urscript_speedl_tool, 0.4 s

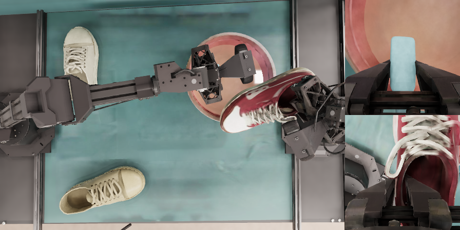R 306 632 45, -18 97 17, -55 -24 80, 11. L 110 749 149, 23 94 24, 28 17 -95, 30. Camera 854, 0 100 3, 100 0 0

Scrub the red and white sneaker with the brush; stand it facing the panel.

speedl(in_tool([0.017, 0.011, -0.008, 0.16, 0.06, -0.02]), a=5) # right
rq_move(255) # right
speedl(in_tool([-0.002, 0.000, 0.059, -0.20, -0.08, -0.11]), a=5) # left
rq_move(255) # left
